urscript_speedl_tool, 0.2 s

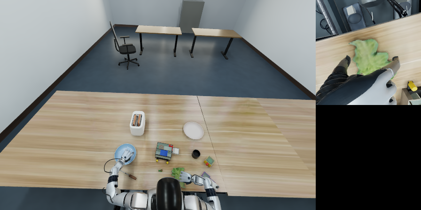R 227 1090 195, -6 100 3, -96 -7 27, 76, tips 16 54 137, 18 149 130, -5 80 89, -20 82 88, -33 86 82. L -211 1073 370, -2 97 22, 49 -19 85, 59, tips -9 64 136, -12 139 131, 7 81 87, 20 83 85, 34 87 79. Camera 1147, 2 74 68, 100 -3 0

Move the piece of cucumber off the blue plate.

speedl(in_tool([0.022, -0.009, 0.017, 0.07, 0.05, -0.24]), a=5) # right
rq_move(50) # right
set_thumb([0.000, 0.000, 0.000]) # right
set_index([0.000, 0.000, 0.000]) # right
set_middle([0.000, 0.000, 0.000]) # right
set_ring([0.000, 0.000, 0.000]) # right
set_little([0.000, 0.000, 0.000]) # right
speedl(in_tool([0.014, -0.018, 0.017, 0.07, 0.16, 0.06]), a=5) # left
rq_move(100) # left
set_thumb([0.000, 0.000, 0.000]) # left
set_index([0.000, 0.000, 0.000]) # left
set_middle([0.000, 0.000, 0.000]) # left
set_ring([0.000, 0.000, 0.000]) # left
set_little([0.000, 0.000, 0.000]) # left
